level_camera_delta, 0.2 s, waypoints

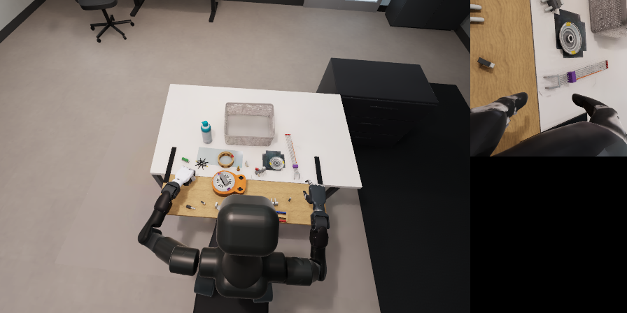R 393 1111 484, -27 72 64, 13 -63 77, 45, tips -17 87 169, -16 153 178, -33 104 137, -39 104 115, -53 104 115. L -232 1236 588, 38 92 3, 46 -22 86, 28, tips 42 109 147, 42 163 146, 50 116 106, 63 116 91, 86 113 82. Camera 1286, 2 86 52, 100 -2 0

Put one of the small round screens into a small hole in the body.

R500500500500500500499 L521489518518507506490t500500500
